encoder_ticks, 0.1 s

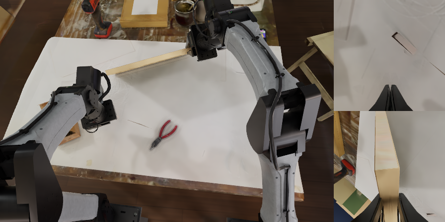R joints 20 130 127 -53 -19 88, 515 16 179, 38 48 -79, -77 -31 -56, 17. L joints 8 86 52 -42 -5 -16, 290 285 70, 22 12 -97, 42 -91 -2, 3. Camera 5 -3 721, 45 11 -88, 11 -99 -7
2278,3533,3494,1442,1835,3052,17,2139,3024,2637,1567,1991,1862,3

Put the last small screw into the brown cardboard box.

2278,3533,3494,1442,1835,3052,14,2206,2988,2650,1531,2022,1939,0
